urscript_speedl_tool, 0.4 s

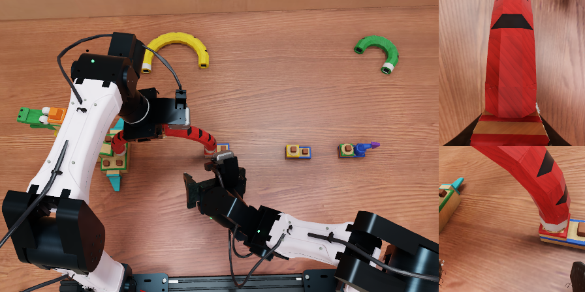R -44 816 229, -46 51 73, 89 31 34, 92. L -142 730 302, 23 97 2, 4 1 -100, 31. Camera 908, -1 94 34, 100 1 0

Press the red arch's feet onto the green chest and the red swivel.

speedl(in_tool([0.000, 0.000, 0.000, 0.00, 0.00, 0.00]), a=5) # right
rq_move(0) # right
speedl(in_tool([-0.011, -0.002, 0.014, -0.02, 0.01, -0.04]), a=5) # left
rq_move(255) # left
